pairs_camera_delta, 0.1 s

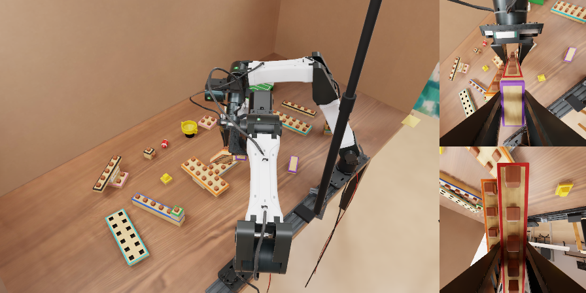R 36 6 1013, -11 99 5, 98 10 19, 31. L 58 3 905, -21 17 96, 97 11 20, 31. Camera 912, 0 -71 -70

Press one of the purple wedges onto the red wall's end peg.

R: position x=-7 y=+0 z=+6 rotation rx=+1.0 ry=-0.7 rz=+1.4 grip=-12 | L: position x=-3 y=+1 z=+1 rotation rx=-0.1 ry=-1.2 rz=+0.6 grip=-13
